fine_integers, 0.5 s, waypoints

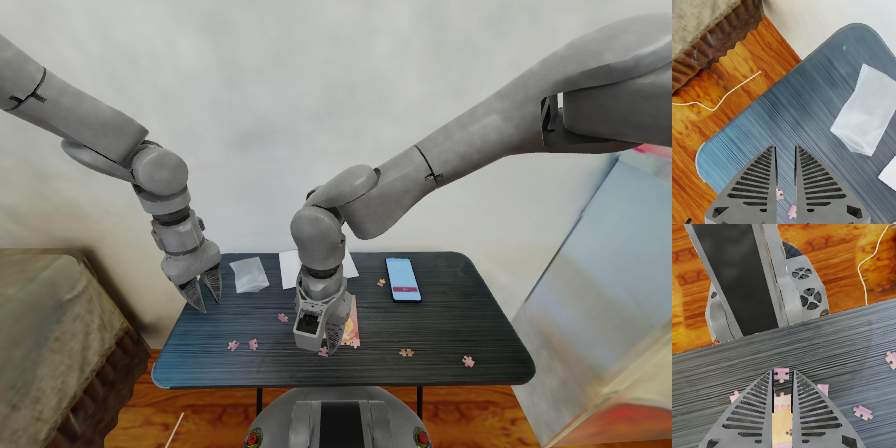R 202 39 20, 1 0 -100, 23 97 0, 24. L 286 305 59, 0 0 -100, 77 -64 0, 24. Base. Camera -112 23 576, 81 -2 -59, -1 -100 1
20188,3928,2048,3672,31141,52,2440,28632,30455,5944,-28434,-13322,-93,2437,0,0,0

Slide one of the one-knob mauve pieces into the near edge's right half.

19762,3751,1544,3715,31254,16,2396,28629,30471,5925,-28429,-13328,-85,2396,0,3,1
